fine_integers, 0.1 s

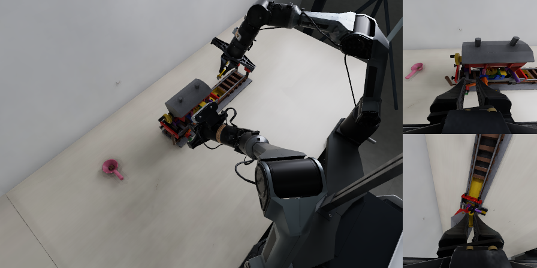R 454 -121 185, 26 27 -93, -94 -15 -30, 10. L 411 87 127, 87 -2 -50, -3 -100 -1, 23. Camera 103 413 797, 34 -40 -85, -76 -65 0
45442,-12080,18526,-21294,17550,-371,1016,41129,8747,12719,27099,-503,15694,2255

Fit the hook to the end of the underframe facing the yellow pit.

46415,-12635,15627,-20860,18695,414,0,41179,8752,12726,27097,-489,15649,2140
